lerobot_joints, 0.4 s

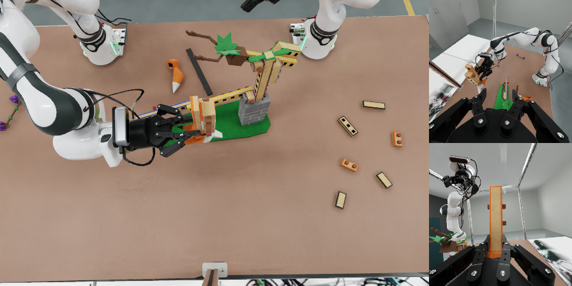R joints -20 40 57 -90 81 122 -115, 613 -23 479, -7 99 16, 99 9 -11, 31. L joints -29 -5 -7 -80 -29 107 36, 441 80 696, 14 -68 -72, -95 -29 8, 68. Camera 867 30 1046, -34 -1 -94, 2 100 -2
{"right_j1.pos": -20.0, "right_j2.pos": 40.1, "right_j3.pos": 57.0, "right_j4.pos": -89.9, "right_j5.pos": 80.9, "right_j6.pos": 122.1, "right_j7.pos": -115.2, "right_grip.pos": 35, "left_j1.pos": -28.8, "left_j2.pos": -5.4, "left_j3.pos": -7.0, "left_j4.pos": -79.6, "left_j5.pos": -29.5, "left_j6.pos": 107.2, "left_j7.pos": 36.5, "left_grip.pos": 75}

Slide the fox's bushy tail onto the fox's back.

{"right_j1.pos": -20.0, "right_j2.pos": 40.1, "right_j3.pos": 57.0, "right_j4.pos": -89.9, "right_j5.pos": 80.9, "right_j6.pos": 122.1, "right_j7.pos": -115.2, "right_grip.pos": 0, "left_j1.pos": -31.1, "left_j2.pos": -8.7, "left_j3.pos": -12.1, "left_j4.pos": -86.0, "left_j5.pos": -21.1, "left_j6.pos": 114.0, "left_j7.pos": 27.0, "left_grip.pos": 75}
